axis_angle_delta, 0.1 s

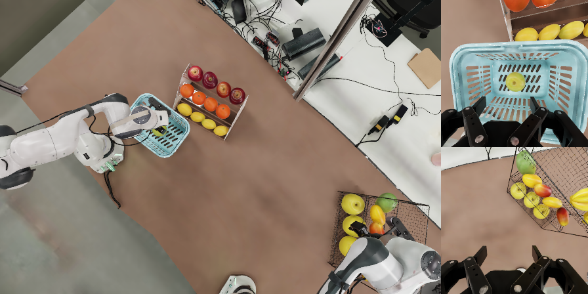R 549 -551 497, -5 0 -100, -15 -99 1, 89. L 274 404 216, -1 15 -99, 15 -98 -15, 89. Camera 336 -18 1563, 7 8 -99, 72 -70 0

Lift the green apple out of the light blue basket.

left position: -0.5 -0.2 -4.1; rotation: -0.64 -0.51 0.58 1.0
